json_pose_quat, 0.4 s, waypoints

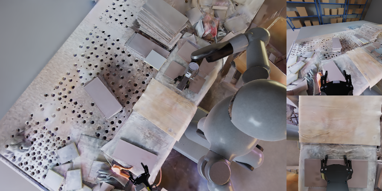R 287 -147 63, -1 35 -94, 100 2 0, 69. L 254 442 293, 74 -31 -60, -37 -93 1, 69. Camera 339 255 1281, 10 -16 -98, -84 -54 0
{"right": {"position": [0.287, -0.147, 0.063], "rotation": [0.128, -0.689, -0.702, -0.123], "gripper": 0.069}, "left": {"position": [0.254, 0.442, 0.293], "rotation": [0.090, 0.878, -0.169, 0.439], "gripper": 0.069}}

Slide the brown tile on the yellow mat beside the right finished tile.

{"right": {"position": [0.295, -0.174, 0.062], "rotation": [0.120, -0.726, -0.666, -0.126]}}
